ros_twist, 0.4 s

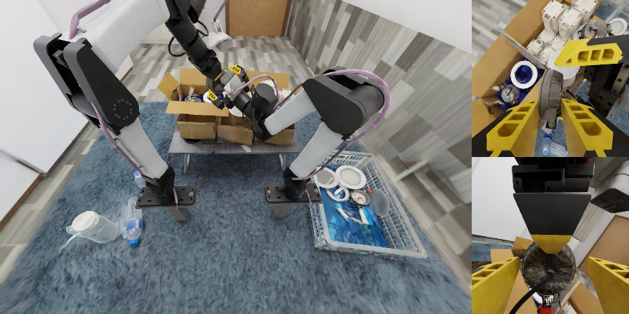R 304 26 523, 66 68 31, 45 -70 55, 94. L 309 51 548, 38 -38 -84, -81 -58 -10, 29. Camera -248 -3 799, 61 -3 -79, -3 -100 2

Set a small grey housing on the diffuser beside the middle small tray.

right_twist: {linear: {x: 0.018, y: 0.014, z: -0.002}, angular: {x: 0.01, y: -0.02, z: 0.02}}
right_gripper: {position: 0.094}
left_twist: {linear: {x: 0.000, y: 0.000, z: 0.000}, angular: {x: 0.00, y: 0.00, z: 0.00}}
left_gripper: {position: 0.000}
